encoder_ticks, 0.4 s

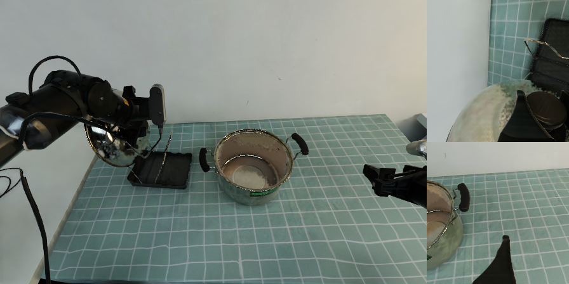R joints -2 35 -28 0 32 0, 227 -316 224, 82 -7 -58, -8 -100 1, 70. L joints -12 84 -73 8 48 70, 388 224 237, 57 -2 -82, -82 -5 -57, 36. Camera 16 30 573, 67 3 -75, -1 -100 -5
2022,2452,1726,2049,2411,2048,70,1908,3008,1214,2136,2590,2841,36

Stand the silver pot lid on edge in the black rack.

2022,2452,1726,2049,2411,2048,71,1920,3085,1308,2103,2493,2884,0
